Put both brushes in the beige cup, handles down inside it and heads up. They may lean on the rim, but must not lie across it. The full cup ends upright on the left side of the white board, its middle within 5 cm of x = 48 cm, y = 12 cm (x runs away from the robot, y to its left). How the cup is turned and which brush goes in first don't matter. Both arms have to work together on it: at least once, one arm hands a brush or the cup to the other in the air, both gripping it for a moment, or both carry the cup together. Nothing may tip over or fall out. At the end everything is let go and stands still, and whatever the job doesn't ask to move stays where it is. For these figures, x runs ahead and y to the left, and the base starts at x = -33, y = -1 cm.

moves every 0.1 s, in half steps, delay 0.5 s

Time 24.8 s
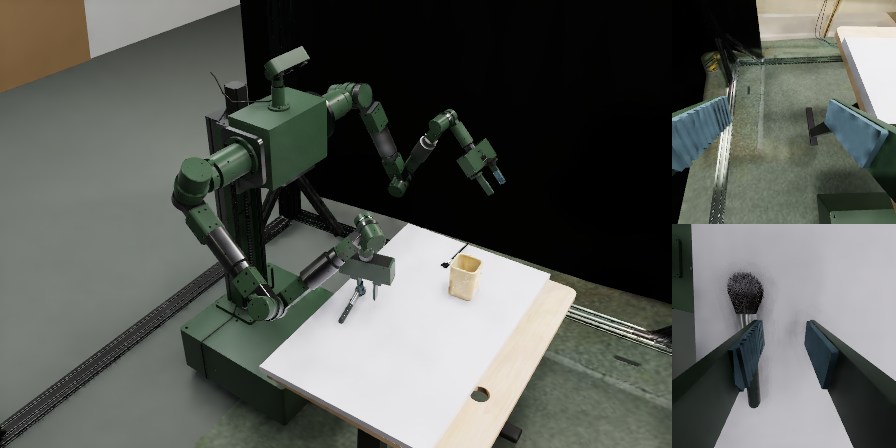C534 R526813616508598516592499460037e459793579 L641794734556571457439500421086e567814790 E500549

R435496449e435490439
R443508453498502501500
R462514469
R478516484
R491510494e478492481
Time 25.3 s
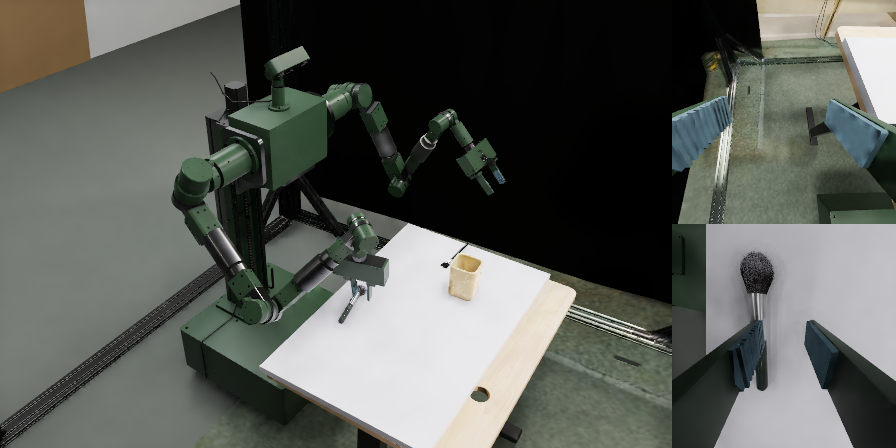C534 R517810610508598517592500460037e454793575 L641794734556571457439500421086e567814790 E500549

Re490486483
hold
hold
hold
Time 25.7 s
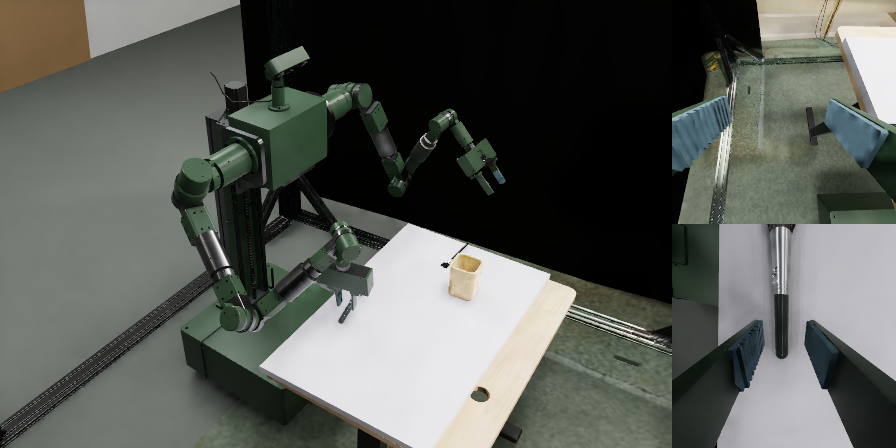C534 R509812603508598516591499459037e444792567 L641794734556571457439500421086e567814790 E500549

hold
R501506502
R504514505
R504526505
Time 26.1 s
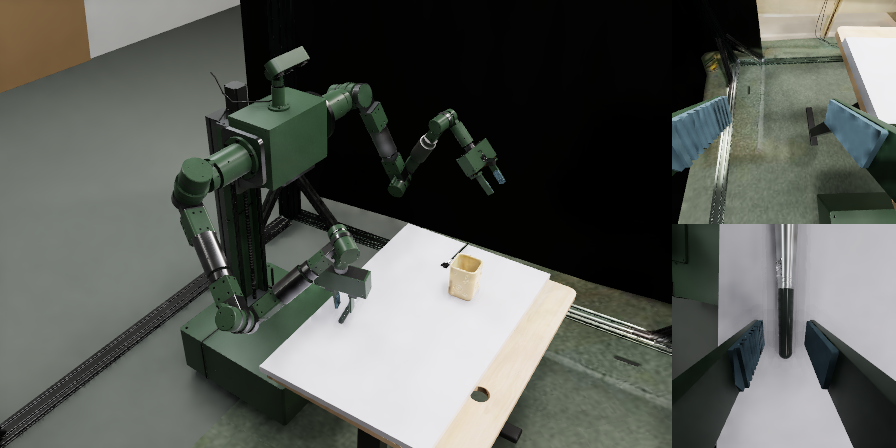C534 R509813603508598516591500459037e442792566 L641794734556571457439500421086e567814790 E500549

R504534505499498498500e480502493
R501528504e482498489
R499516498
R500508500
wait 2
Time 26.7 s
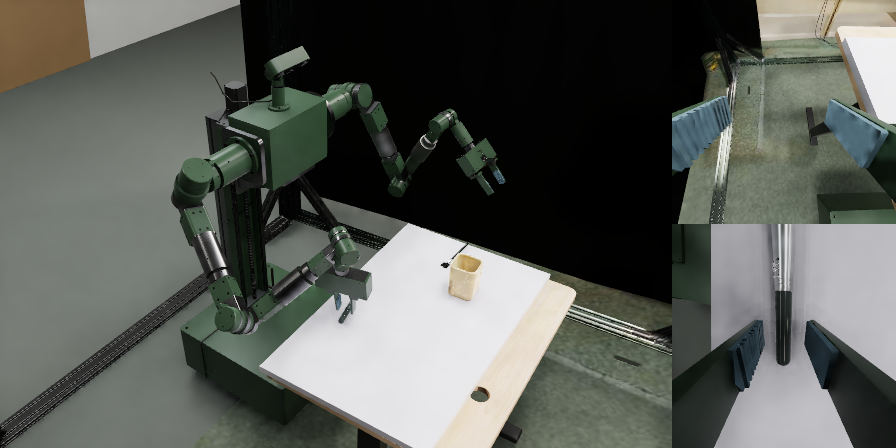C534 R510817604509598516591499459037e441793566 L641794734556571457439500421086e567814790 E500549

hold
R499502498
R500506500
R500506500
